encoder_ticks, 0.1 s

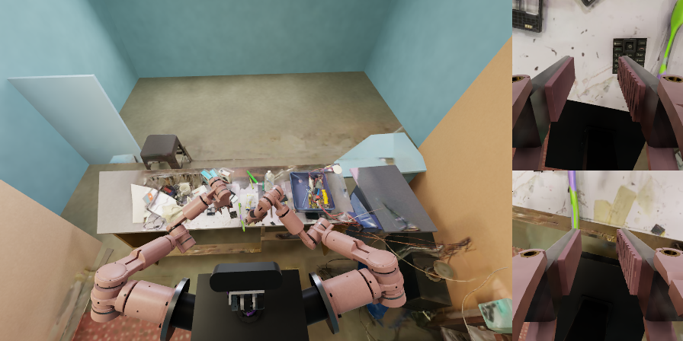R joints -42 109 71 -79 9 107 34, 384 -9 97, 21 18 -96, 21 -97 -14, 29. L joints -141 -108 123 -67 -18 107 -70, 471 143 77, 8 -1 -100, 23 -97 3, 36. Camera -118 -22 1187, 62 -2 -79, -4 -100 -1
1567,3289,2858,1153,2148,3264,2436,29,449,814,3445,1288,1846,3264,1247,36

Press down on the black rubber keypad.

1567,3289,2858,1153,2148,3264,2436,30,473,831,3442,1216,1848,3306,1243,40
